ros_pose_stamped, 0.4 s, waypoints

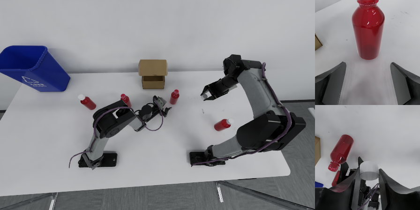R 319 -293 189, 14 12 -98, -89 -41 -18, 31. L 340 -88 54, 64 -76 -5, -76 -64 -1, 78. Camera -1 1 728, 44 -3 -90, -1 -100 3
right_pose: {position: {x: 0.3188, y: -0.2927, z: 0.1890}, orientation: {x: -0.840, y: 0.535, z: -0.028, w: 0.087}}
right_gripper: {position: 0.0307}
left_pose: {position: {x: 0.3398, y: -0.0879, z: 0.0535}, orientation: {x: 0.656, y: -0.308, z: 0.626, w: 0.287}}
left_gripper: {position: 0.0777}

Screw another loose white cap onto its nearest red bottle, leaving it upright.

right_pose: {position: {x: 0.3065, y: -0.3048, z: 0.2257}, orientation: {x: -0.871, y: 0.476, z: -0.041, w: 0.115}}
right_gripper: {position: 0.0241}
left_pose: {position: {x: 0.3411, y: -0.0888, z: 0.0635}, orientation: {x: 0.648, y: -0.300, z: 0.637, w: 0.291}}
left_gripper: {position: 0.0785}
